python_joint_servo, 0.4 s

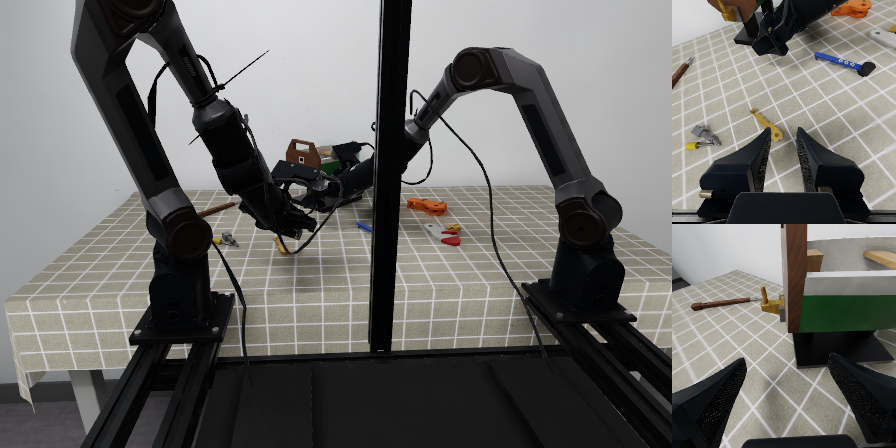R joints 41 126 -69 0 -20 0, 415 77 54, 63 57 -52, 67 -74 0, 100. L joints -57 76 -8 -61 -27 38, 201 153 58, 66 -25 -71, -46 -88 -11, 30. Camera -560 126 375, 92 -8 -37, -8 -100 0
right.servo_j([0.716, 2.198, -1.208, 0.002, -0.355, 0.000])
right.gripper.move(0.100)
left.servo_j([-0.990, 1.319, -0.133, -1.057, -0.478, 0.663])
left.gripper.move(0.030)

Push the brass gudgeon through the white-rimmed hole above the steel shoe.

left.servo_j([-1.282, 1.490, -0.153, -1.369, -0.765, 0.307])
left.gripper.move(0.040)
